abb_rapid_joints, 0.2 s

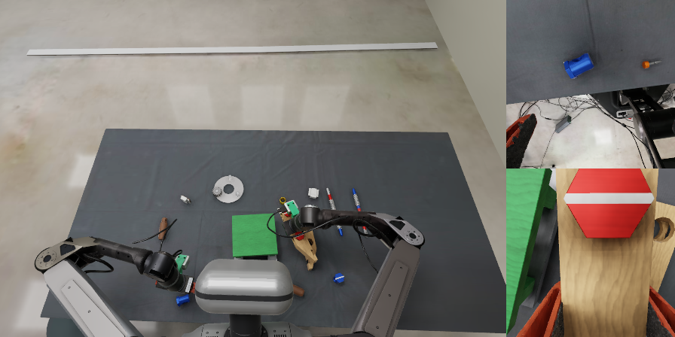R joints 29 140 -54 -25 -83 66, 404 -167 131, 21 10 -97, 35 -93 -2, 46. L joints -35 127 -20 2 88 -96, 179 232 188, -11 -3 -99, -19 -98 5, 99. Camera 52 -24 1212, 50 1 -87, -1 -100 -2
T_ROB_R: MoveAbsJ [29.4,140.3,-54.4,-25.4,-82.5,65.7], vmax, fine, tool0;
T_ROB_R: g_MoveTo 45.9;
T_ROB_L: MoveAbsJ [-35.2,126.7,-20.1,1.9,87.9,-95.9], vmax, fine, tool0;
T_ROB_L: g_MoveTo 98.8;

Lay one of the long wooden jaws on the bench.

T_ROB_R: MoveAbsJ [31.5,142.5,-54.4,-24.7,-83.0,65.7], vmax, fine, tool0;
T_ROB_R: g_MoveTo 0.0;
